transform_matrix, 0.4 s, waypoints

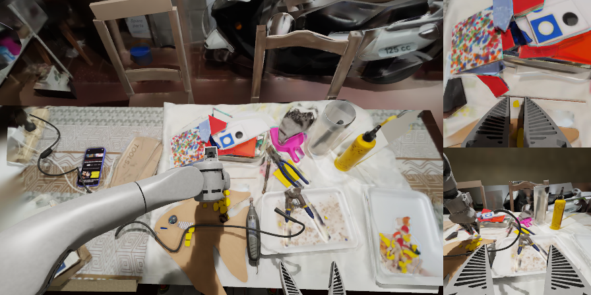R 360 -252 168, 94 1 -35, 0 -100 -3, 119. L 641 -4 27, 37 3 -93, 8 -100 0, 27. Camera 330 -66 813, 49 5 -87, 3 -100 -4
right matrix: 0.353 0.003 0.936 0.360 -0.026 -1.000 0.013 -0.252 0.935 -0.029 -0.353 0.168; gripper: 0.119
left matrix: 0.924 0.080 0.373 0.641 0.076 -0.997 0.027 -0.004 0.374 0.003 -0.927 0.027; gripper: 0.027

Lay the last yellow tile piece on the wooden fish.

left matrix: 0.924 0.080 0.374 0.642 0.076 -0.997 0.025 -0.002 0.375 0.005 -0.927 0.020; gripper: 0.029
